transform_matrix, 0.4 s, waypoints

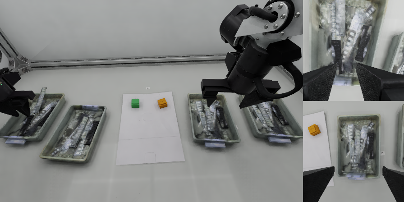R 302 -225 148, 17 -2 -99, -11 -99 0, 87. L 353 415 79, 1 1 -100, 5 -100 -1, 37. Camera 35 -21 456, 69 0 -73, -3 -100 -3
right matrix: 0.980 -0.105 0.171 0.302 -0.104 -0.994 -0.017 -0.225 0.172 -0.001 -0.985 0.148; gripper: 0.087
left matrix: 0.999 0.050 0.008 0.353 0.050 -0.999 0.007 0.415 0.008 -0.006 -1.000 0.079; gripper: 0.037

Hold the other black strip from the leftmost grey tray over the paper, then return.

right matrix: 0.980 -0.105 0.172 0.303 -0.103 -0.994 -0.017 -0.224 0.173 -0.001 -0.985 0.148; gripper: 0.088
left matrix: 0.988 0.154 0.008 0.349 0.154 -0.988 0.004 0.434 0.008 -0.003 -1.000 0.077; gripper: 0.038
